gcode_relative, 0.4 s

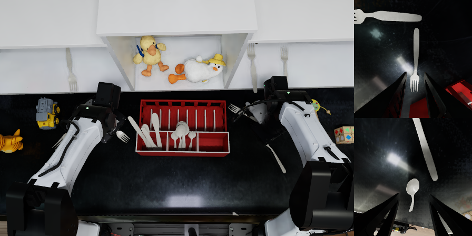R 309 -282 47, -13 -12 -98, 55 -84 3, 52. L 341 236 53, 17 20 -97, 79 -61 1, 33. Camera 147 -3 848, 27 2 -96, 0 -100 -2

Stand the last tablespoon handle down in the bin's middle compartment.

T1 G91 G1 X-3.8 Y0.6 Z-22.6 A0.1 B0.5 C0.3 S52.7
T2 G91 G1 X0.0 Y0.0 Z0.0 A0.0 B0.0 C0.0 S32.0
